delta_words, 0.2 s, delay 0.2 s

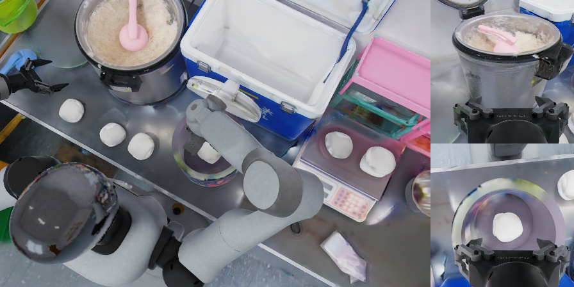R -24 1184 318, -1 100 5, -82 -4 57, 102. L -508 1110 539, 64 58 51, 63 -1 -78, 102. Camera 1397, 0 97 26, 100 0 0

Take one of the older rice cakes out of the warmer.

R right 2 down 1 away 13 tipaway 2 ccw 6 tipright 4
